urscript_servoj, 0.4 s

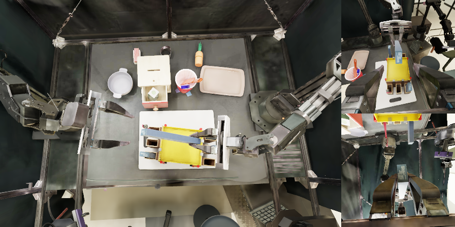R joints 38 -12 19 -55 50 -108, -157 -51 323, 13 85 -50, -99 15 1, 17. L joints -39 -32 18 40 47 -42, -130 126 423, -14 -91 -38, -99 14 1, 60. Camera -221 20 925, 25 -1 -97, -4 -100 0
servoj([0.6616, -0.2080, 0.3241, -0.9598, 0.8739, -1.8856]) # right
rq_move(190) # right
servoj([-0.6737, -0.5604, 0.3182, 0.6914, 0.8214, -0.7317]) # left
rq_move(21) # left

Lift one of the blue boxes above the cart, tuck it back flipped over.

rq_move(215) # right
servoj([-0.5629, -0.4232, 0.3102, 0.6606, 0.6638, -0.7134]) # left
rq_move(101) # left
